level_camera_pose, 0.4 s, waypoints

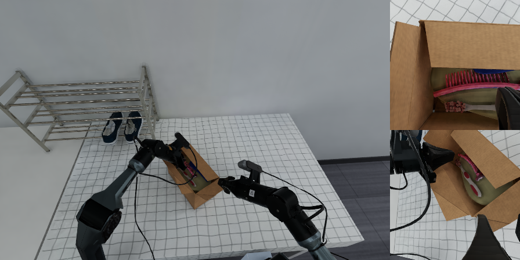R 111 619 309, -54 64 55, 79 61 5, 33. L -46 720 472, 44 84 32, 60 -1 -80, 0. Camera 926, 1 74 67, 100 -1 0
R528655327446564555579561505033 L488680368544584532560499420000

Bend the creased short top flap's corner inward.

R536659320447553566566575492034 L489679367545584531559499419000
